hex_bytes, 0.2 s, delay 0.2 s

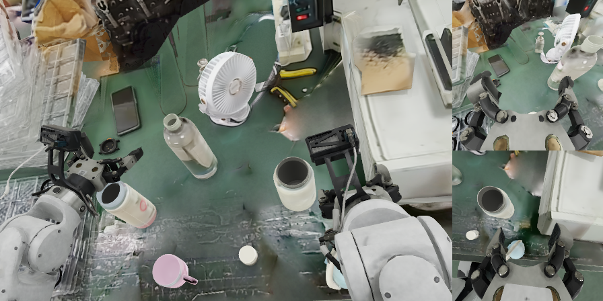R 62 588 226, -4 76 65, 98 -9 17, 95. L -392 568 363, 29 30 91, 95 2 -32, 120. Camera 759, -23 85 47, 97 26 0

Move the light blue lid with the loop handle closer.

70F7B37BA8146E27C937E800800800800800800000
